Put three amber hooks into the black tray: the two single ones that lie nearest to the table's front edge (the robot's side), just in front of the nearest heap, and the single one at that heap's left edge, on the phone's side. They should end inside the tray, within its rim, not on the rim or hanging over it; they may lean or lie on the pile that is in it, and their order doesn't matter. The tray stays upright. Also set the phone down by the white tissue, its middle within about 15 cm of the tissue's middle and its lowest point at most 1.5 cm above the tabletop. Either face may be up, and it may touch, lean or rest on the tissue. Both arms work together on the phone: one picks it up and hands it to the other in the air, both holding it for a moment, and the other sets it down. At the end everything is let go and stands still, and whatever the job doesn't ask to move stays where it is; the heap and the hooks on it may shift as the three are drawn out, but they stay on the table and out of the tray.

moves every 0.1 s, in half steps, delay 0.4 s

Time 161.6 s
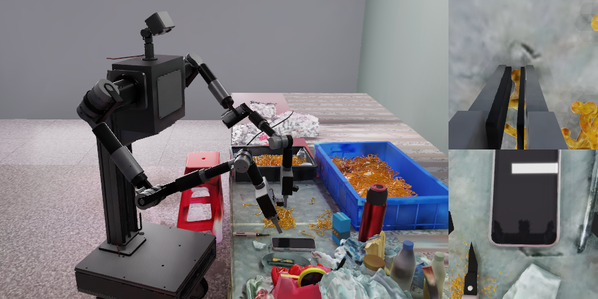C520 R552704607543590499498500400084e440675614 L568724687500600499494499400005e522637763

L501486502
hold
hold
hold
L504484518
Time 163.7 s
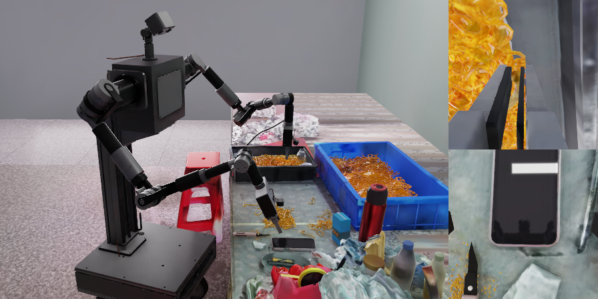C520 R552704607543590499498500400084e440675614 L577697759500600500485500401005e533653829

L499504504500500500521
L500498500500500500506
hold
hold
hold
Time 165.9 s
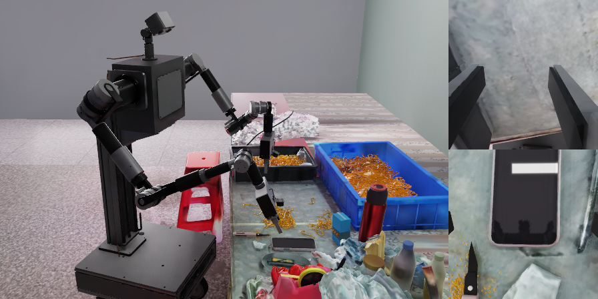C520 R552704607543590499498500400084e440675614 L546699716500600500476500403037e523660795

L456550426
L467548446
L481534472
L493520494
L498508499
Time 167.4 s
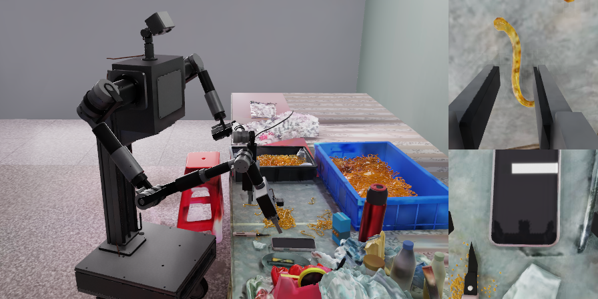C520 R552704607543590499498500400084e440675614 L529722687500600499474499403018e510661772

L498502499500498500482
hold
hold
hold
hold
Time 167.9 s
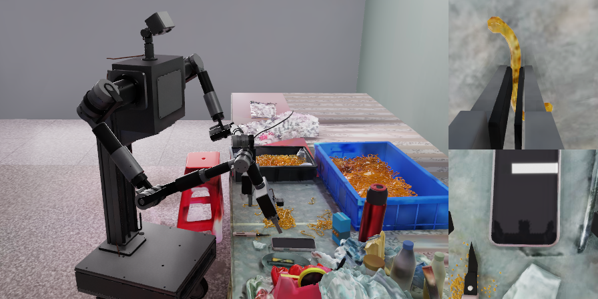C520 R552704607543590499498500400084e440675614 L529724686501600499474499403003e508663772

L500476500
L499450502
L507446512
L512450524
L508472517
L503496505
L500500500
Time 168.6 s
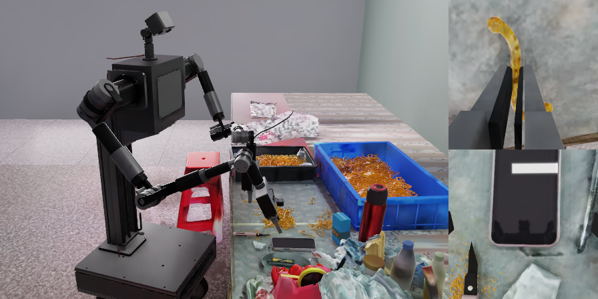C520 R552704607543590499498500400084e440675614 L529719688500600500474500403003e508662772

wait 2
L506490516
L514480533
L525464561500510500498
L534452583500520500498
L542452598500526500498
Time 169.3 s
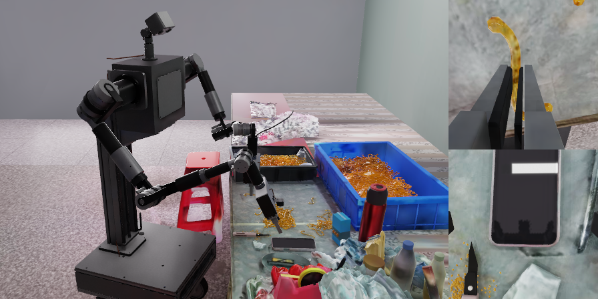C520 R552704607543590499498500400084e440675614 L531713692501600500474500403003e512662777

L543450603500532500498
L546460607500536500498
L550466608499538498498e528500588
L549476610499538498498e522500595
L545484611500540500498
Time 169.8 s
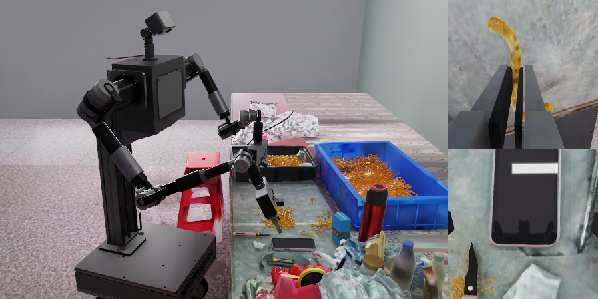C520 R552704607543590499498500400084e440675614 L538703711500600500458500409003e518663790

L546496616502540501498
L548504616501536498498
L547514618501532498498
L545522618502530501498
L542530606502524501498
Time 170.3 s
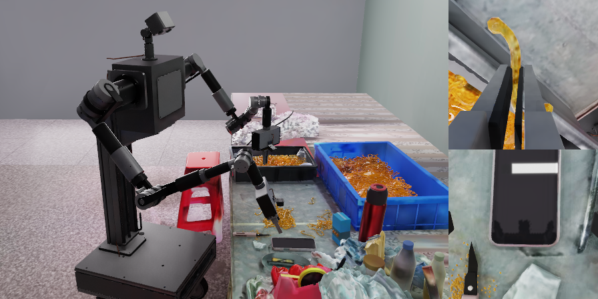C520 R552704607543590499498500400084e440675614 L551695744500600500424500436003e526661819

L539534595500516500498e476496581
L526528567500508500498e478502552
L512520540
L506510518500500500522
L501502504502500501522
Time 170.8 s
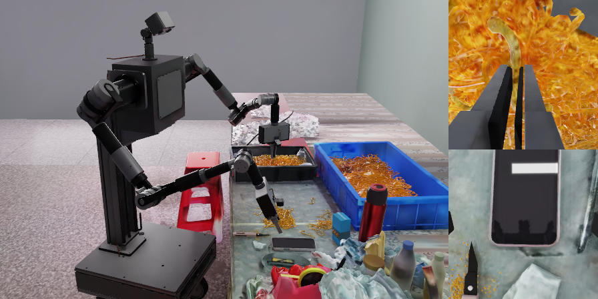C520 R552704607543590499498500400084e440675614 L563701772500600499409500458003e526657845

L500498500500500500506
hold
hold
hold
L495490480500500500512
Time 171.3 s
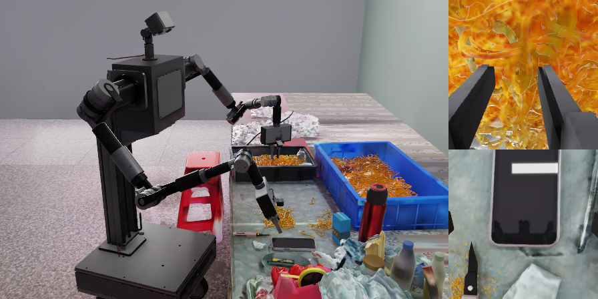C520 R552704607543590499498500400084e440675614 L565704778500600500409500458025e524657851

L492478461500500500512
L483468423500510500500
L478464395499520498500
L475470377497528497500
L471478374498532499500
L472488372498536499500
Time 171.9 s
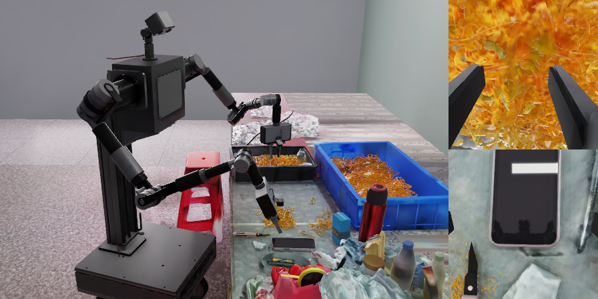C520 R552704607543590499498500400084e440675614 L563701772500600500408500460037e526657845

L472496371497540497500
L469506374497542497500e494500391
L469512374498542499500e482504388
L468518371498540499500
L469524374499540498500
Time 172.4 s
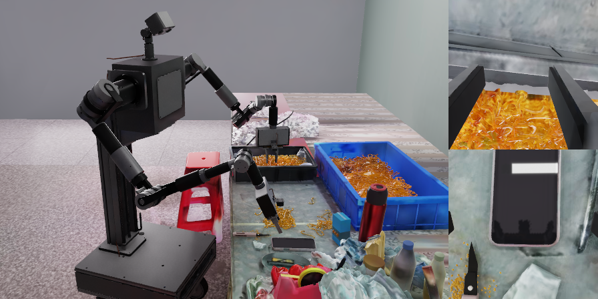C520 R552704607543590499498500400084e440675614 L556696739501600498401501488037e532654819

L468530378498536499500e466496396
L470532380498532499500e454498393
L466540379498526499500
L470542380498520499500
L471540393500510500500
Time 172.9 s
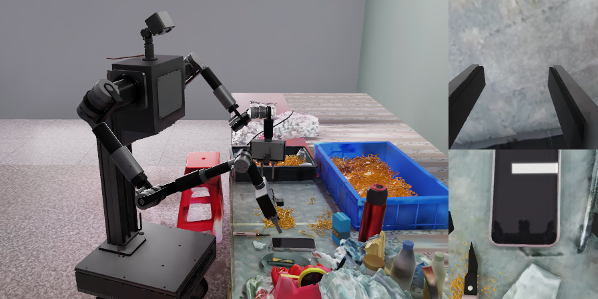C520 R552704607543590499498500400084e440675614 L548702702502600496405503530037e528651789

L477542409e446470407
L485538446e458486441
L487528478
L498514493
L498504499
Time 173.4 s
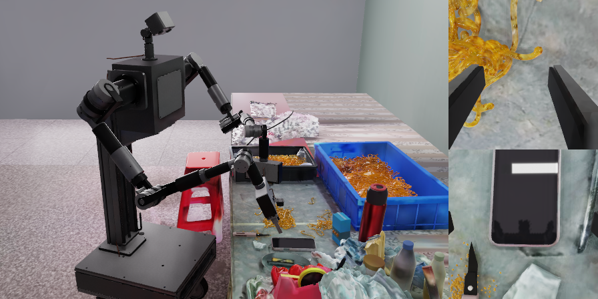C520 R552704607543590499498500400084e440675614 L542713675502600495410504543037e519646766

hold
hold
hold
hold
L500514500500498500480
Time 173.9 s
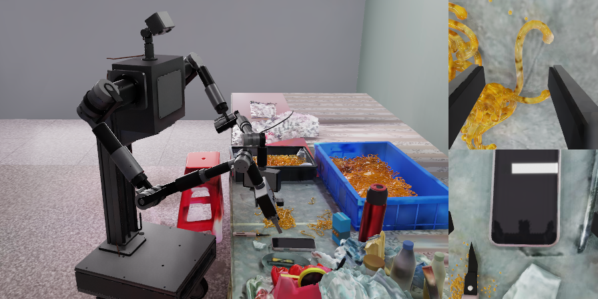C520 R552704607543590499498500400084e440675614 L540718670502600495410503544037e514645759

L501526498500498500480
L500530500499498502494
L500528500
L499518502
L499510502
L500504500500500500482
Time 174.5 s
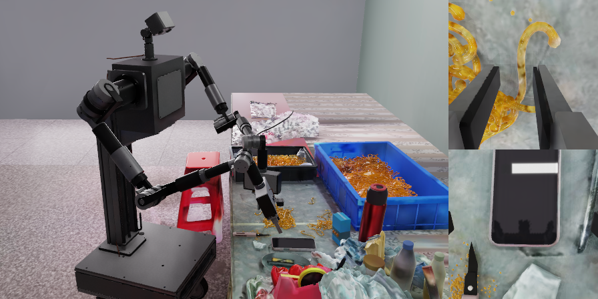C520 R552704607543590499498500400084e440675614 L541721669502600495410504543019e513645758

L498500499500500500482
hold
hold
hold
hold
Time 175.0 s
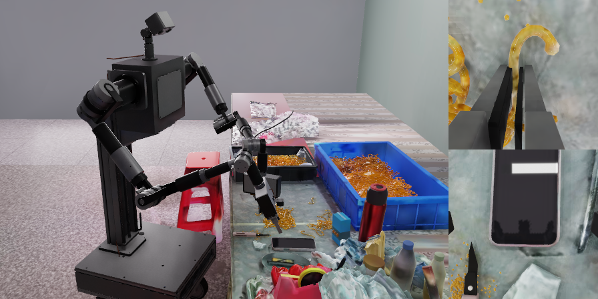C520 R552704607543590499498500400084e440675614 L540724669501600494409503542003e513645758

L485500496
L469500492
L463498490
L463496490
L481498495
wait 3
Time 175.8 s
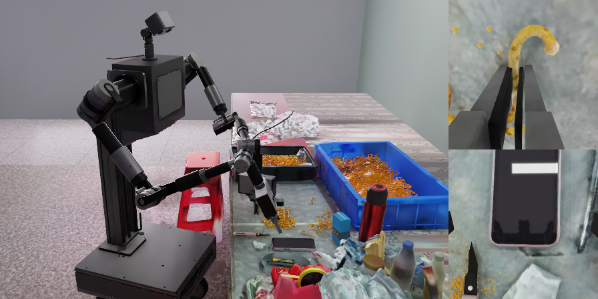C520 R552704607543590499498500400084e440675614 L533724667501600494409504542003e512646758

L500476500
L500450500
L507428529
L515414562
L524434595e527546578
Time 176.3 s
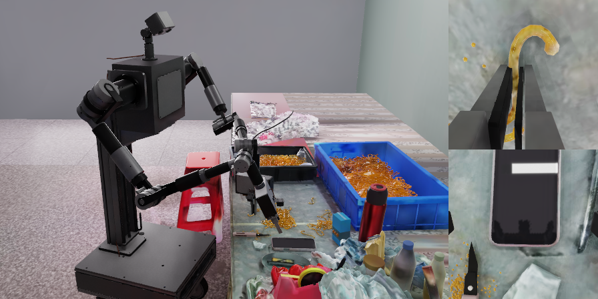C520 R552704607543590499498500400084e440675614 L532723667501600495410503543003e513647760

L530458620501500498498e519560592
L526472629502500501498
L530470628
L532472629502500501498
L532474629e507532589
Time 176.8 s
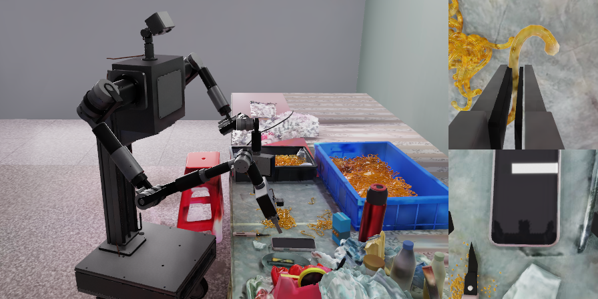C520 R552704607543590499498500400084e440675614 L536704687502600495410504543003e519652774

L531480632502500501498e501532591
L527486631501498502498
L529492632
L533496633502500499498
L532508637
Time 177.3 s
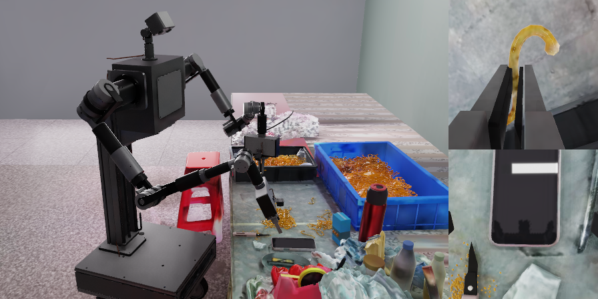C520 R552704607543590499498500400084e440675614 L543697718501600497410503543003e524661798

L528516634504498501498
L528530628
L526538619
L516532587
L510526556
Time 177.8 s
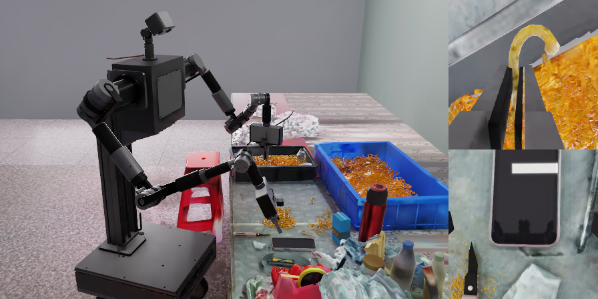C520 R552704607543590499498500400084e440675614 L551696754501600499410501543003e523664827

L505514526500500500522
L502502509500500500522
L499500502500500500506
hold
hold
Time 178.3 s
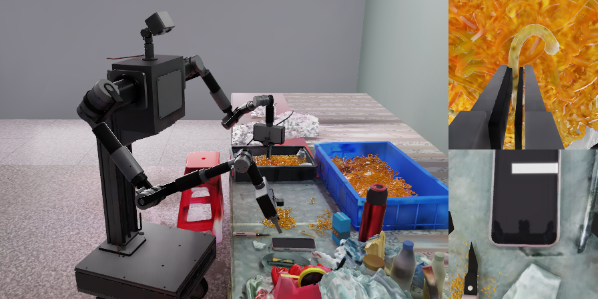C520 R552704607543590499498500400084e440675614 L556704777500600500409500542019e518664848

hold
L504482499500500500540
L507466496500500500540
L514442493500500500530
L517422492500500500517
L517434492
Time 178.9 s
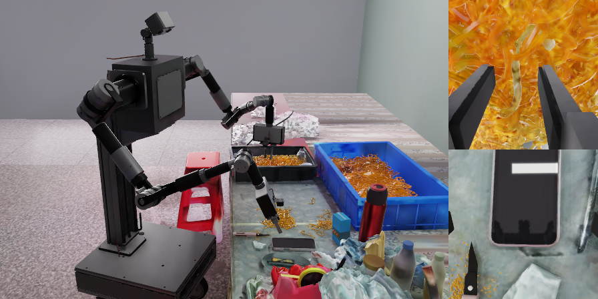C520 R552704607543590499498500400084e440675614 L556703777500600500410500543038e518664849

L512452493
L507476496
L503494497
hold
hold
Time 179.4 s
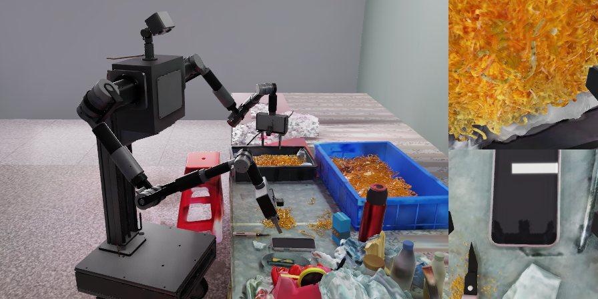C520 R552704607543590499498500400084e440675614 L559688776500600500410500543082e525659844

hold
hold
hold
hold
hold
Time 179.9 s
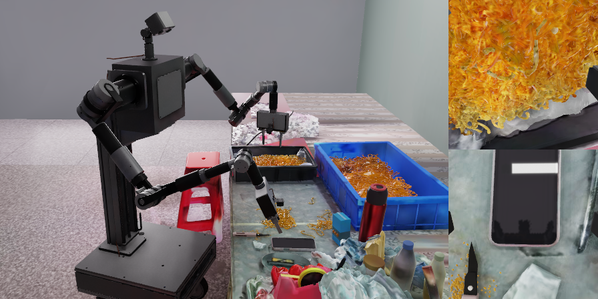C520 R552704607543590499498500400084e440675614 L560686776501600500410501543082e526657843

hold
hold
hold
hold
hold
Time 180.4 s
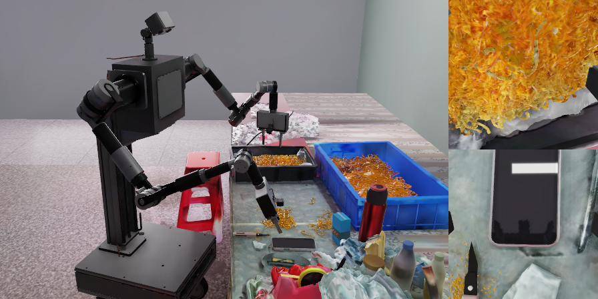C520 R552704607543590499498500400084e440675614 L560686776501600500410501543082e526657843

done
